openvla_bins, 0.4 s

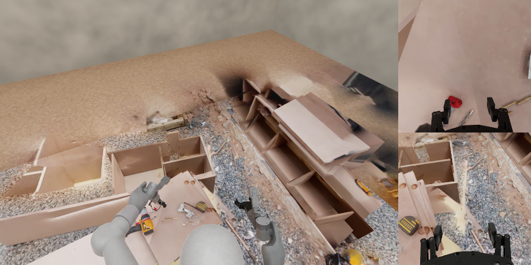R 252 384 1162, -12 -19 98, 99 -8 11, 70. L -258 467 1342, 4 55 83, 91 31 -26, 59. Camera 1403, 2 -69 -72

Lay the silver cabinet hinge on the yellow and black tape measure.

128 128 128 128 128 128 255 152 129 125 132 90 89 218
